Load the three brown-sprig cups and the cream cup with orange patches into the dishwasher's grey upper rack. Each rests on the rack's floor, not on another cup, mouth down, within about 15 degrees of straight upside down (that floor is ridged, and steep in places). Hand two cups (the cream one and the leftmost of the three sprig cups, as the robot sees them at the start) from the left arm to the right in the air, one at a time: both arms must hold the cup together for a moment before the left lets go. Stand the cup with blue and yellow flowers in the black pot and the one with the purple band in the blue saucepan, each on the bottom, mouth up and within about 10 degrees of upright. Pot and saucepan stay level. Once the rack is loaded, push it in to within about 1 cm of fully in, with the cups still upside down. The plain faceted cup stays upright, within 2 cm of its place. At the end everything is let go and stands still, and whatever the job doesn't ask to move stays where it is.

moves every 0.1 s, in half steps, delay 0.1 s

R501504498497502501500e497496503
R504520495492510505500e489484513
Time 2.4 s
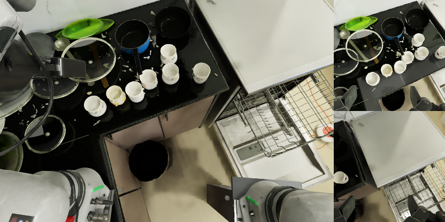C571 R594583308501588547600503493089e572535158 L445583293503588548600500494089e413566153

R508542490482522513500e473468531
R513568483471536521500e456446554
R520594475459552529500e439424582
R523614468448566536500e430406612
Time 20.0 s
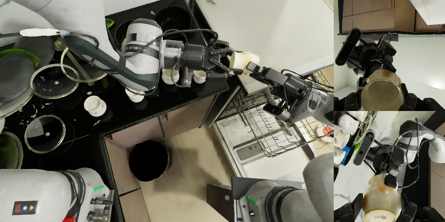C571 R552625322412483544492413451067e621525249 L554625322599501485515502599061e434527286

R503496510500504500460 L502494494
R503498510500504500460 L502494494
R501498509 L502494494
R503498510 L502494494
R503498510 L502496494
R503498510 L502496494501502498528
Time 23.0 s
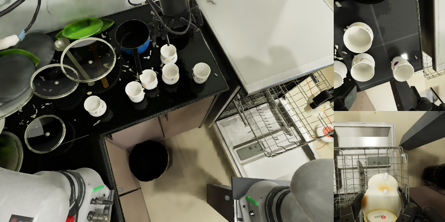C571 R635672306494598483406489469067e603517251 L508638352518595476598482504089e439520276

R540678536504494482490 L433574564547546528500
R516698549514496497490 L437590553532534518500
R504710553518498503490e567662634 L442602546521524512500
R495710558523498507490e563674622 L458594538511516506500
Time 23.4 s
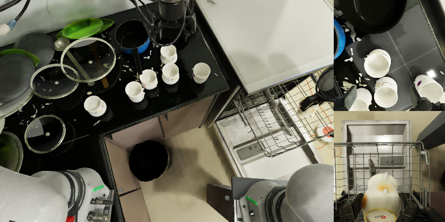C571 R639693311503599488406499467067e611529265 L499644360501600497598498482089e441520275

R490706565525496507490 L470584534506512502500
R485690573529494509490 L486564525502510501500
R484678582533494510490 L494546521502508501500e515522523
R482666587536494513490 L497534518502508501500e514518518
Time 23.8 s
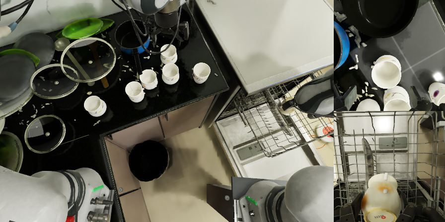C571 R635717321499600503405500467067e620550278 L495653362499600499598501479089e442522278

R475658593539496515490 L500526517503506499500
R478646588539496515490 L503526514501506498500
R478636580537496514490 L501526513499506497500
R482614559530494511490 L500524511
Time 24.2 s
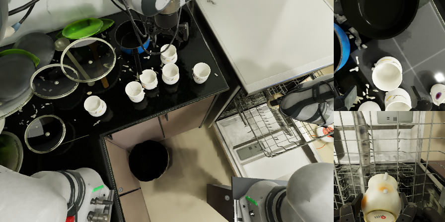C571 R632732333493598520405500468067e628569280 L495653363498600501598502478089e442522278

R484594543522494508490 L503520510
R489568524513494505490 L505512508
R490548509507494503490 L507504505
R489536500504494501490 L504498501
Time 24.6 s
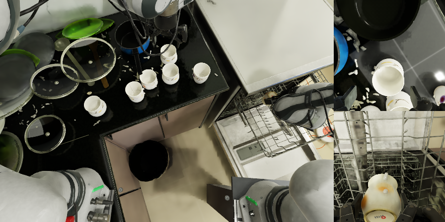C571 R630743342489594533405500468067e635586277 L494657364499600500597501476089e443524280

R487528495502492501490 L502496501
R485528490500492500490 L499496497
R484528485499492502490 L499496497
R487528484499494502490 L498498495
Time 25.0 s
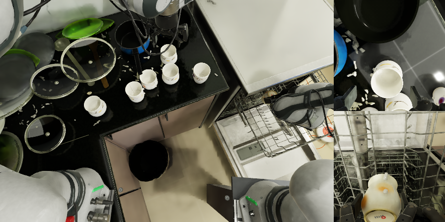C571 R630744344489593534405500468067e635588276 L495657365500600500597500476089e443525280

R492522486 L498498495
R498514493 L498498495
R503504499 L498498495
R503496503 L498498495
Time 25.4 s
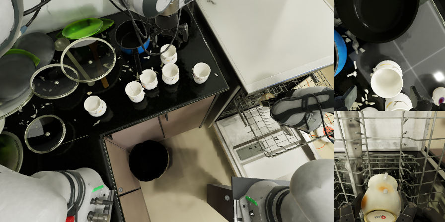C571 R629748341487593533406499466067e636591275 L495657365500600500597500476089e443525280

R501494503 L498498495
R499494502 L498498495
R498494499 L498498495
R498494499 L498498495
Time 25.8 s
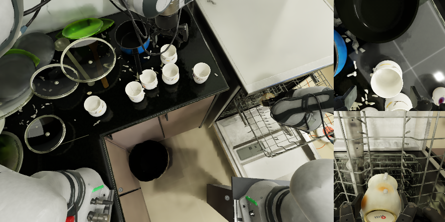C571 R629748342487593534406500466067e636592275 L495657365499600500597500476089e443525280

R498496499 L498498495
R499496497 L497498497
R499496497 L497498497
R499496497 L499496497
R499496497 L499496497
R499496497
R498498495
R498498495
R498500495
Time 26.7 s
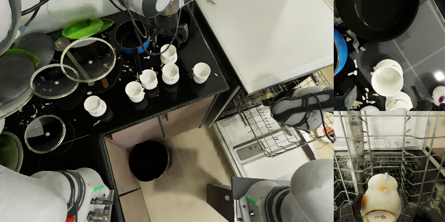C571 R629747342487593534406500466067e636591275 L495656364499600500597501476089e443524280

R500500496
hold
hold
hold
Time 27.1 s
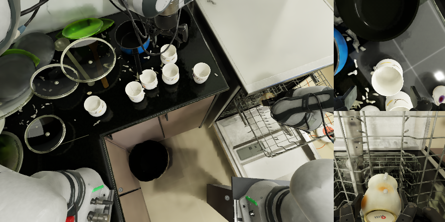C571 R629747342487593534406500465067e636591275 L495656364499600500597501476089e443524280

R502508501 L502508501
R500514504 L504516501
R498530510 L507534503
R498546516 L512550507501498498500
R499558519 L515564510
R500566522 L516574515
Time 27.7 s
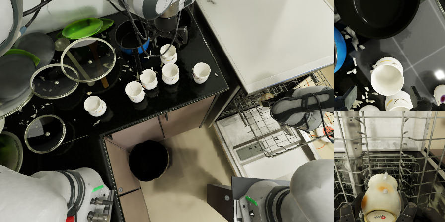C571 R629748342487594533406499465067e636592275 L495658363499600499597501476089e443525281

R501568520 L513574516
R501566520 L511570517
R502556518 L509556521504498500500
R502546518 L507544522506498500500
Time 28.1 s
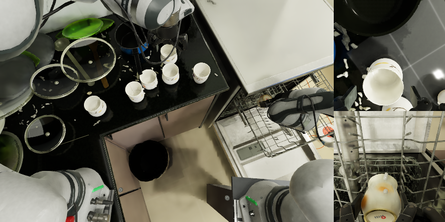C571 R628755342487594532406499466067e635598276 L495667362500600497597499476089e445528284

R500534517 L506530524506498500500
R501526515 L505522526506498500500
R500522511503498499523 L505514526506498500460
R498522506503498499523 L505510526506498500460
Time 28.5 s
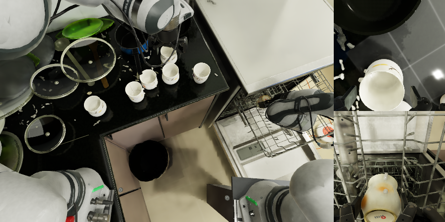C571 R628757343487594532406499466067e634601275 L496670362501600497597499476087e445530285

R496522500503498499523 L505508526506498500460
R494522498503498499515 L506508524506498500460
R498510495503498499506 L504506523506498502460
R501496492 L504506523506498502460
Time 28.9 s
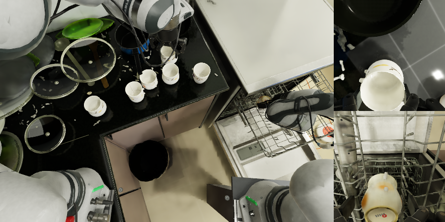C571 R628757342487594532406499466090e634600275 L496670362501600498597499477066e445530285

R507464477499498497500 L504504523506498502460
R512432464497498497500 L504502523506500502460
R524392436486498492500 L503494520
R534364417475500488500 L502486518
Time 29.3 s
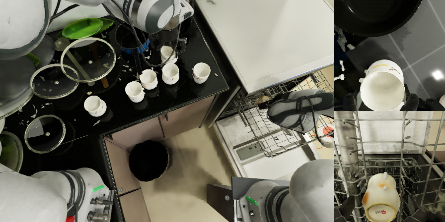C571 R629754340487594531406499465090e634595276 L496669362501600498597499477066e445530285

R540344393460502483500 L499458515
R540332378448502480500 L498428512
R535320379444502479500 L501392503503498499490
R530310385446502479500 L506364496500496494490
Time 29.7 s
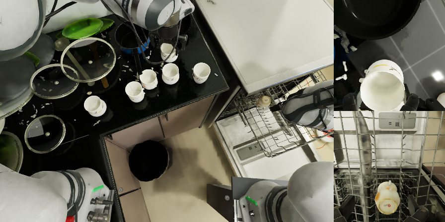C571 R636735327494599515407500464090e629571279 L496665363501600499597499477066e444528283

R526304398453502482500e370292481 L528364476491492479490
R524302409459502484500e373310458 L544376463485490466490
R517302421464500488500 L564410443475486448490
R512304430469498491500 L579438432471482436490
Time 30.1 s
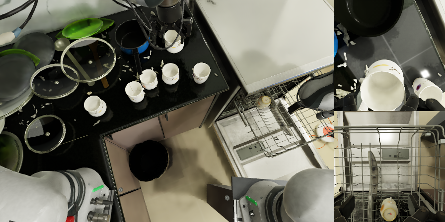C571 R642709313504599490406500466090e614542277 L503645360512599494598487483066e440521276

R493318446479500505500 L590458425466478427490
R474330460488502519500 L595466425465476423490
R438352483503504542500 L598464428465476423490
R409370504516506559500 L600460429466476421490
